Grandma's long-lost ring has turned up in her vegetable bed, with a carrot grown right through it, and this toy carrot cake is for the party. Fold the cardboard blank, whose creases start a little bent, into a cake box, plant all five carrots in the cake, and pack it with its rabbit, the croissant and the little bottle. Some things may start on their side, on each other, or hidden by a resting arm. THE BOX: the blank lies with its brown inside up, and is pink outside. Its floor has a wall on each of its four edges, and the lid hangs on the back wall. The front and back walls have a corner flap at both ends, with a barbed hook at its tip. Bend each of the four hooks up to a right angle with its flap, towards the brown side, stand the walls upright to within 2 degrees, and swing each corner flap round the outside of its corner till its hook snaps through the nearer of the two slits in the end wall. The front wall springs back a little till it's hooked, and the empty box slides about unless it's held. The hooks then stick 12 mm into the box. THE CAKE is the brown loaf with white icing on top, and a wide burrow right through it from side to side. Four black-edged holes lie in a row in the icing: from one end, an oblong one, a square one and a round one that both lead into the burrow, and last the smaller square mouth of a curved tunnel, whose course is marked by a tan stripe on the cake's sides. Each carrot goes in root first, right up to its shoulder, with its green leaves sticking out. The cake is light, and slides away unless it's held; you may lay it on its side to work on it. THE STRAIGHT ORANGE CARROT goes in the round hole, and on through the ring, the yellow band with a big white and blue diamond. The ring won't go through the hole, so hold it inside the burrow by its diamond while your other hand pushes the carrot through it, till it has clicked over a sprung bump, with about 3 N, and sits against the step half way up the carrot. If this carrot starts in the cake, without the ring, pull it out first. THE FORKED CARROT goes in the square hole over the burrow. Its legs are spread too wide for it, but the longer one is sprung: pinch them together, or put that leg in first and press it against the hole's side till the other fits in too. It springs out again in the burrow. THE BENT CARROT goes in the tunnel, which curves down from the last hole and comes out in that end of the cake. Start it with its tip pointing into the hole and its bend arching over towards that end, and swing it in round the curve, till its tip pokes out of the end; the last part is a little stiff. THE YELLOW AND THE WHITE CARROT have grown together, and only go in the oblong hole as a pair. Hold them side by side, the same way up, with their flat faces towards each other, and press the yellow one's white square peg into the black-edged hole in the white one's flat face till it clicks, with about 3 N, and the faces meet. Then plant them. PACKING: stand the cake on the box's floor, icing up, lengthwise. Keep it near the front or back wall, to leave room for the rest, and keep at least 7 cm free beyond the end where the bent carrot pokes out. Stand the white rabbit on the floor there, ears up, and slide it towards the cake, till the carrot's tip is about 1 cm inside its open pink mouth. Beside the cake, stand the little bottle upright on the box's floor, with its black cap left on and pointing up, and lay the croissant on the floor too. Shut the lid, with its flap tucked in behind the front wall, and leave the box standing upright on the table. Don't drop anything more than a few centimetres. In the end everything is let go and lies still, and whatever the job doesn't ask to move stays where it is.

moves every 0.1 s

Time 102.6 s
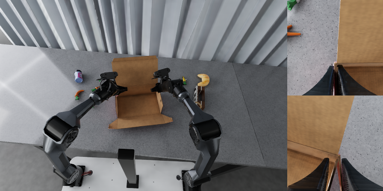C556 R529687394476579557593502537015 L466688384492584553599500515005

R502497496501520499492
R502497496501518499494
R503497496501515498495
R502497496501509497495
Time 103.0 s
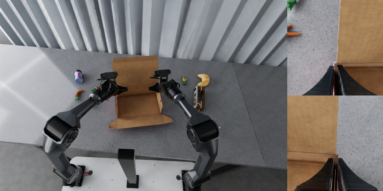C556 R530687394488579561599503516005 L466688384492584554599500515005

R502497497501505496495
R501497498501502497500
R501497498501501497500
R501497499501501497505
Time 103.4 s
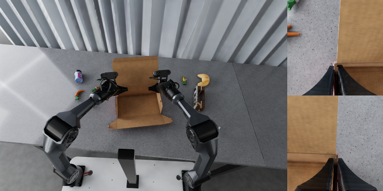C556 R530687393490579561599502514005 L466688383492584554599500515005

R501497499
R501497499
R501497499
R501497499
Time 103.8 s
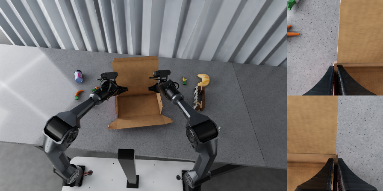C556 R530687393491579561599501513005 L466688383492584554599500515005

R501497499
R501497499
R501497499
R501497499
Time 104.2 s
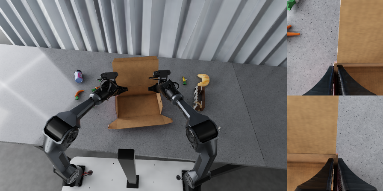C556 R530687393492579561599501512005 L466688383492584554599500515005

R501497500
R501497500
R501497500
R501497500
R501497500
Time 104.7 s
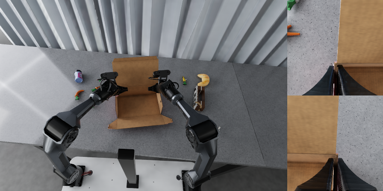C556 R530687393492579561599500512005 L466688383492584554599500515005

R501498500
R501498500
hold
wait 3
L500500500500500500517
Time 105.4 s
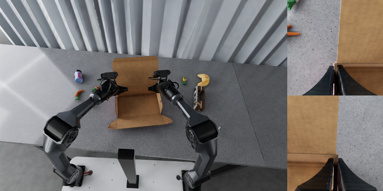C556 R530687393493579561599500512005 L466688384492584554599499517008

L500500500500500500517
L501500500499503502510
R499498502 L504500499499505503500
R499498502 L503500499499505503500
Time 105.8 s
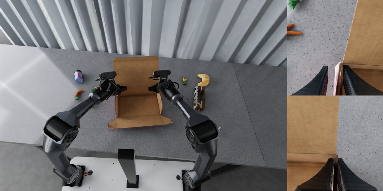C556 R530687393493579561599500511005 L465688384492584553598498519021

R499498502 L503500499500505503500
R498498501 L503497499500504503500
R499499501 L503495499500504503500
R499499501 L503479499500504503500
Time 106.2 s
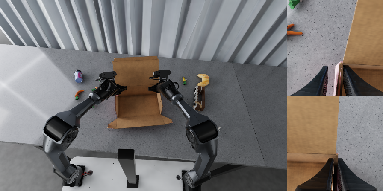C556 R530686393493579561599500511005 L465687384491584553598498519021

L503463498500504503500
L506456494498508503519
L509455489497512503519
L521478474492526505509
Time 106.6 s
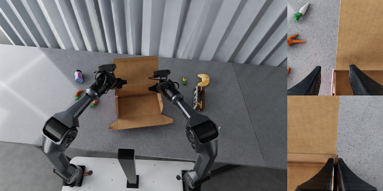C556 R530686393493579561599499513005 L467673384494584553599498514039

L533500460488539507500
L542513451487548507500
L546518446488552505500
L548519442491554503500
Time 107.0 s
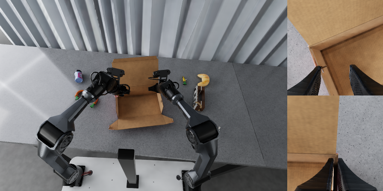C556 R530686393493579561599499513005 L476674370512590541595502469039

L549518441493554500500
L537513458496538499500
L525507476498522498500
L515504487499511498500
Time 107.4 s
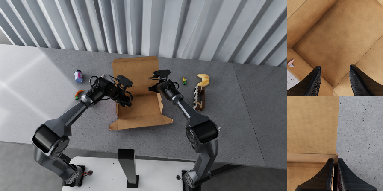C556 R530686393493579561599499513005 L482677360524592532578501438039

L512504491499507498500
L512504491498506498500
L512505491498506498500
L511505491498506498500
